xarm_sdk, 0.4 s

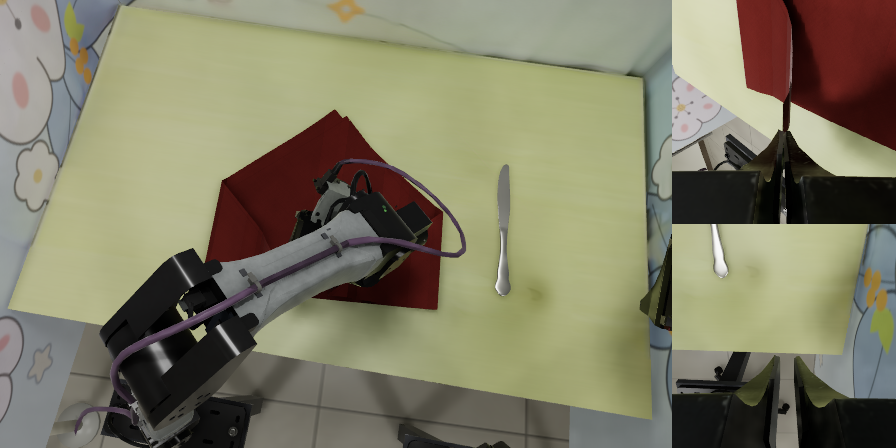R 246 -354 220, 40 2 -92, 5 -100 0, 11. L 237 110 81, 22 64 -74, 5 -76 -65, 1. Camera 88 -3 802, 30 6 -95, 18 -98 0
right.set_servo_cartesian([246.0, -353.7, 220.2, 179.9, -23.4, 2.8])
right.set_gripper_position(112)
left.set_servo_cartesian([237.3, 110.5, 81.1, -138.8, -11.4, -6.2])
left.set_gripper_position(7)

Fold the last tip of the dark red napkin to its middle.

right.set_servo_cartesian([246.3, -353.7, 220.4, 179.9, -23.5, 2.9])
right.set_gripper_position(107)
left.set_servo_cartesian([234.3, 115.1, 83.0, -137.0, -10.1, -6.6])
left.set_gripper_position(0)
